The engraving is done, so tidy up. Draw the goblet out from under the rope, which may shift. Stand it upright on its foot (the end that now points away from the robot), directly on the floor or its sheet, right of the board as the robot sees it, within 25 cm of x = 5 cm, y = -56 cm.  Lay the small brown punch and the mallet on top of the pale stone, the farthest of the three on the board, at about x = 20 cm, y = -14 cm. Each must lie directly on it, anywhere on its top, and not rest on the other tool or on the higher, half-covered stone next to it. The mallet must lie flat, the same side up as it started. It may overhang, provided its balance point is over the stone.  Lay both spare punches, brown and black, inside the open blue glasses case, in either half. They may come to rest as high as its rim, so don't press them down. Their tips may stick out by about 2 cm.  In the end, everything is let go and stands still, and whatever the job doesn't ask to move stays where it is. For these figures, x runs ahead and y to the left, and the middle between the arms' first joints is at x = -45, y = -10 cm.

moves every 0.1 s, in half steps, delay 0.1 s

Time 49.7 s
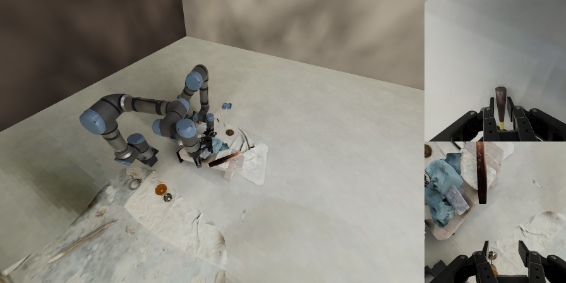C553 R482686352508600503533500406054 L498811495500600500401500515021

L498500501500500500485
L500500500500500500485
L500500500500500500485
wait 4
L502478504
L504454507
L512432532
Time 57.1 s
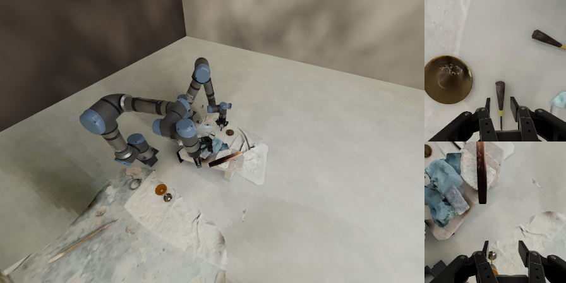C553 R482686352508600503533500406053 L530805528500600500402500520038

L496516497
L497514499
L499512498
L499512498
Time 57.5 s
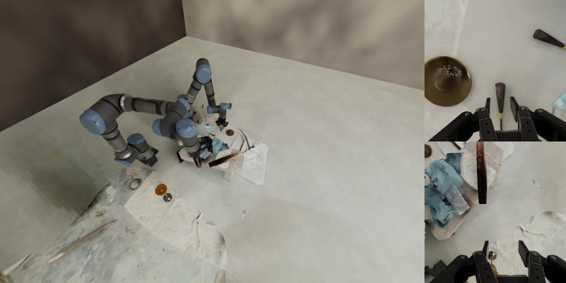C553 R482686352508600503533500406053 L529807528500600500402500520038

L499512498
L499510498
L500510500
L500510500
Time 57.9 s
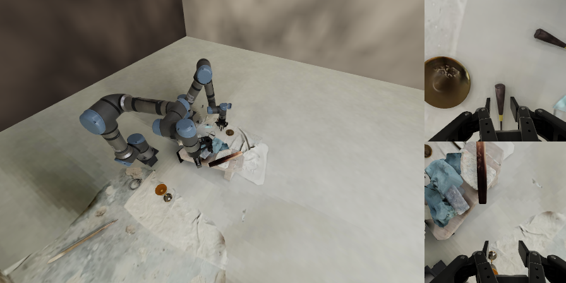C553 R482686352508600503533500406053 L529808528500600500402500520038

L500510500
L500510500
L500510500
L500510500
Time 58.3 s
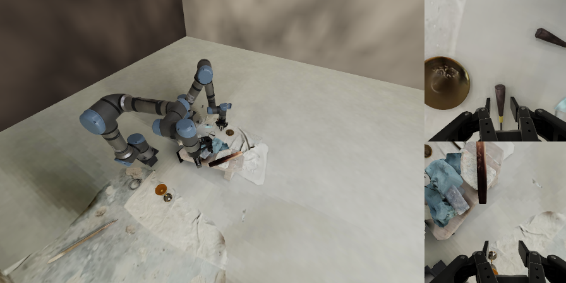C553 R482686352508600503533500406053 L529809528500600500402500520038

L500510500
L500510500
L500508500
L500506500
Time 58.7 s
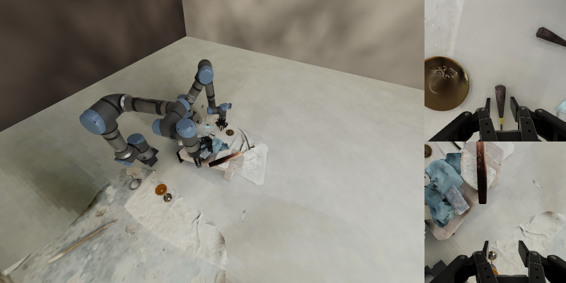C553 R482686352508600503533500406053 L529810528500600500402500520038

L500504500
hold
hold
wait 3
L500500500500500500463
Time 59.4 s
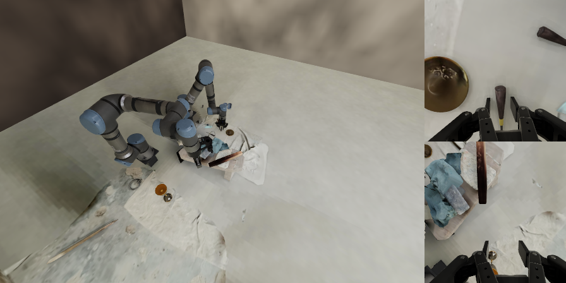C553 R482686352508600503533500406053 L529810528500600500402500520038

L500500500500500500463
L500500500500500500463
hold
L500500500500500500475
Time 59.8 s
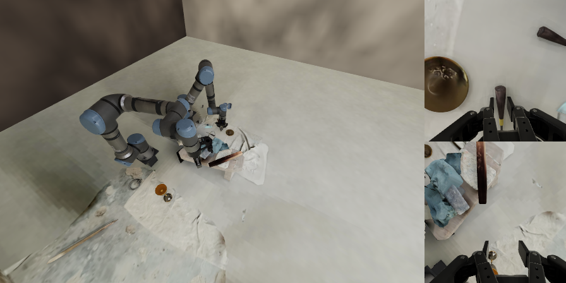C553 R482686352508600503533500406053 L529811528500600500402500520015

L500500500500500500486
L500500500500500500486
L500500500500500500486
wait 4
L501464506
L502430512
L508408532
L510398549
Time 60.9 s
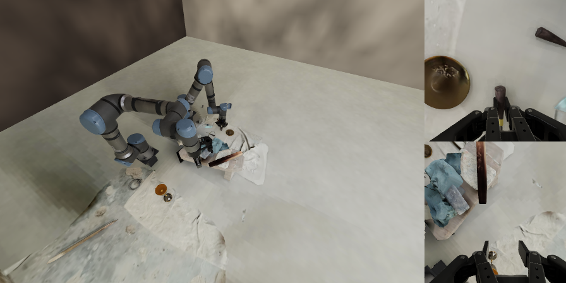C553 R482686352508600503533500406053 L529807529500600500402500520014

L509420543
L506446533
L504468521
L503482510
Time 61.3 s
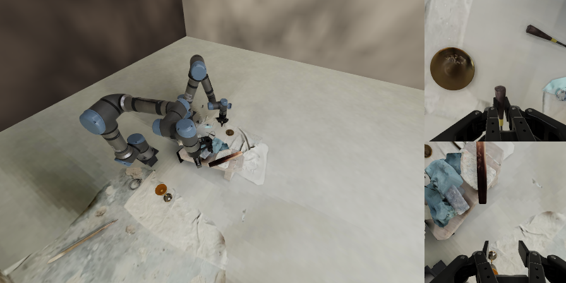C553 R482686352508600503533500406053 L530798533500600500402500520015

L503490505
L501494502
hold
hold
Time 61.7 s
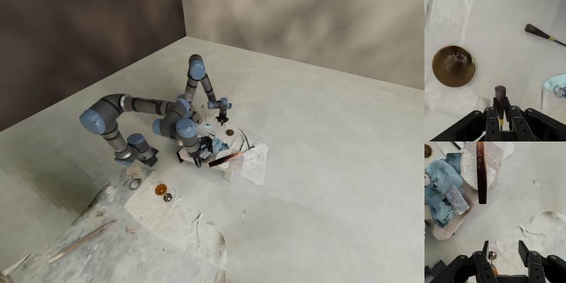C553 R482686352508600503533500406053 L531796534500600500402500520015

hold
L508498511
L526500545
L552502595500502500490
L576506654500506500490
L589510718500508500490
L572508686500506500490
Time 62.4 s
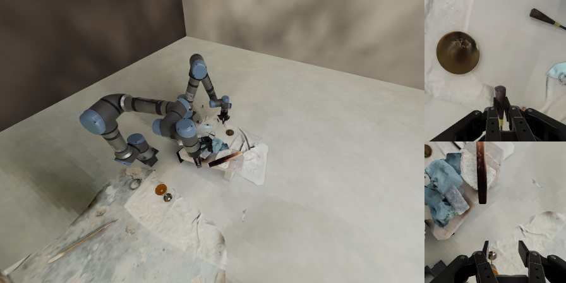C553 R482686352508600503533500406053 L538796547500600500402500521014

L568510729500508500490
L553510766500508500490
L538510719500508500490
L522510753500508500490
